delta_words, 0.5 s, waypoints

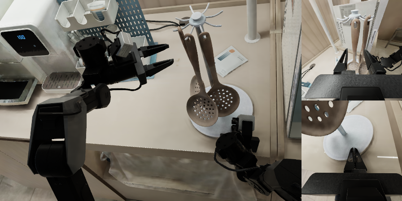R 18 848 449, -5 46 89, 95 30 -11, 0. L -116 524 508, 96 11 26, 25 9 -96, 43. Camera 871, -24 79 57, 96 29 0

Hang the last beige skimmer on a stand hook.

R up 15 near 5 tipnear 3 tipright 2 L left 20 up 56 near 74 tipaway 1 ccw 11 tipleft 1 open 12
